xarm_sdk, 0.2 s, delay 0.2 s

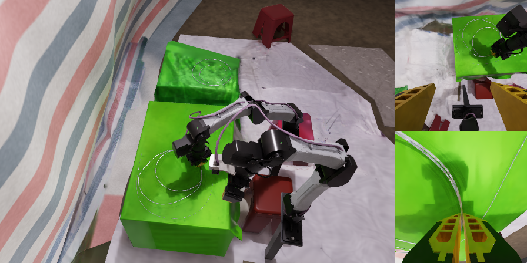R 398 62 26, -3 -2 -100, -85 -53 3, 4. L 272 275 302, 45 -2 -89, 2 -100 3, 94. Camera 283 762 1192, 10 -60 -80, -99 -17 0
right.set_servo_cartesian([398.4, 61.7, 25.7, 178.1, 0.1, -58.1])
right.set_gripper_position(33)
left.set_servo_cartesian([272.1, 274.9, 302.2, 178.1, -26.8, 2.2])
left.set_gripper_position(850)

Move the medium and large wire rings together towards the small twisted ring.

right.set_servo_cartesian([400.4, 62.0, 36.1, 179.4, 0.2, -58.0])
right.set_gripper_position(0)
left.set_servo_cartesian([272.1, 274.9, 302.3, 178.1, -26.8, 2.2])
